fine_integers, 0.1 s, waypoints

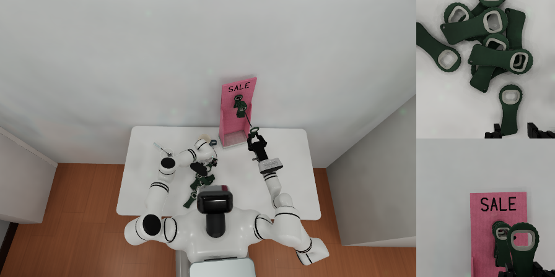R 423 -200 387, 97 23 0, 23 -97 0, 30. L 413 4 87, 17 -11 -98, 61 79 2, 41. Camera -107 21 1411, 46 0 -89, -3 -100 -1
42333,-20003,38656,-20981,-2507,-20967,2962,41282,354,8731,9492,27919,-690,4081

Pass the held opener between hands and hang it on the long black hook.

45751,-18716,38065,-20863,-2533,-20906,0,43287,273,3307,8586,25718,-1905,4012
